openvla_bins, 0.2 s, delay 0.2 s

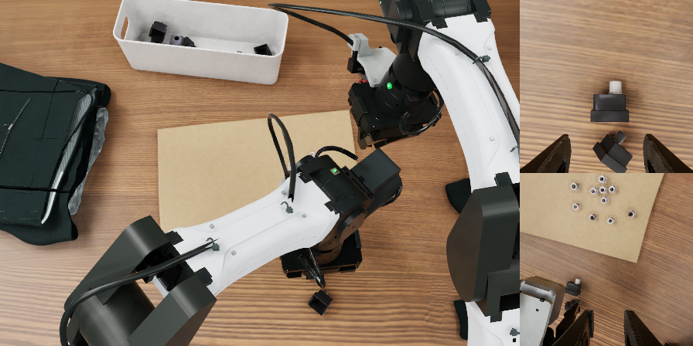R 148 -44 832, -21 50 84, 93 -15 32, 22. L 78 127 880, 2 43 90, 99 -10 3, 46. Camera 910, -2 -42 -91

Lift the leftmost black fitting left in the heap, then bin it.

128 128 128 128 128 128 65 129 130 132 128 128 128 129
